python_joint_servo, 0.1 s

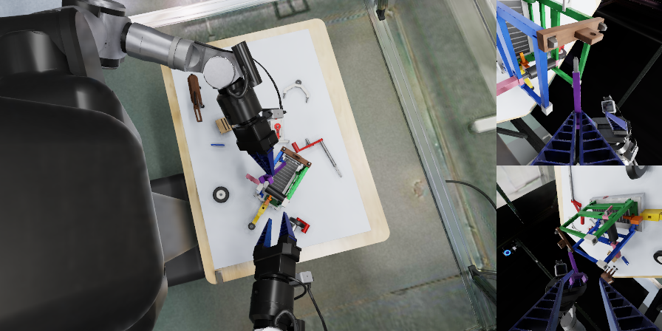R joints -18 -69 56 -117 -129 10 -55, 280 -69 223, 38 77 -51, -69 -13 -71, 50. L joints -3 41 -22 -107 89 49 41, 296 49 208, 26 -82 -51, 58 -29 76, 7. Camera 211 -50 995, 4 16 -99, 97 -24 0
right.servo_j([-0.309, -1.208, 0.979, -2.036, -2.259, 0.168, -0.963])
right.gripper.move(0.050)
left.servo_j([-0.053, 0.711, -0.382, -1.872, 1.554, 0.856, 0.723])
left.gripper.move(0.007)

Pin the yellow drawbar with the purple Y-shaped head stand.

right.servo_j([-0.206, -1.114, 0.910, -2.045, -2.270, 0.165, -1.002])
left.servo_j([0.051, 0.602, -0.405, -1.908, 1.475, 0.706, 0.583])
left.gripper.move(0.000)
